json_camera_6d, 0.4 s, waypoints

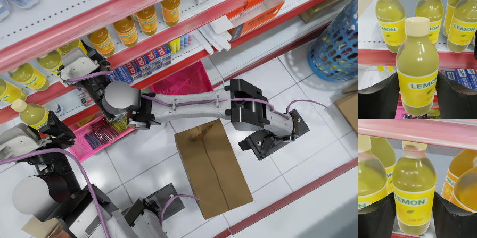R -254 -170 528, -57 -82 -9, 82 -58 2, 46. L -316 2 496, -50 -85 17, 86 -49 10, 45. Camera 1229, 0 -21 -98
{"right": {"position": [-0.254, -0.170, 0.528], "rotation": [0.070, 0.059, -0.996, 0.817, -0.576, 0.023], "gripper": 0.046}, "left": {"position": [-0.316, 0.002, 0.496], "rotation": [-0.003, -0.201, -0.980, 0.865, -0.492, 0.098], "gripper": 0.045}}

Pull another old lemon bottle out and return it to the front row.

{"right": {"position": [-0.225, -0.138, 0.523], "rotation": [0.019, -0.201, -0.979, 0.846, -0.519, 0.123], "gripper": 0.000}, "left": {"position": [-0.316, 0.002, 0.496], "rotation": [-0.003, -0.201, -0.980, 0.865, -0.492, 0.098], "gripper": 0.000}}
